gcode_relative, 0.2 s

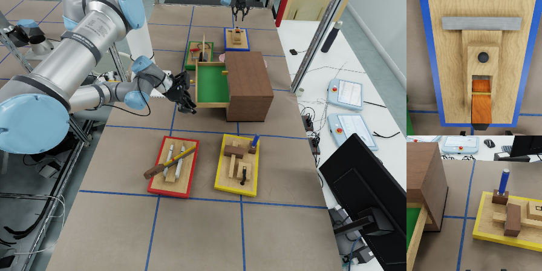R 344 -472 276, 62 4 -79, 7 -100 0, 37. L 617 550 194, 1 -44 -90, 100 2 0, 48. Camera 415 -1131 1006, -2 57 -82, 100 5 1

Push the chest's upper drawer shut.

T1 G91 G1 X0.0 Y0.0 Z0.0 A0.0 B0.0 C0.0 S36.4
T2 G91 G1 X0.4 Y-0.3 Z-0.1 A0.0 B0.0 C0.0 S87.7
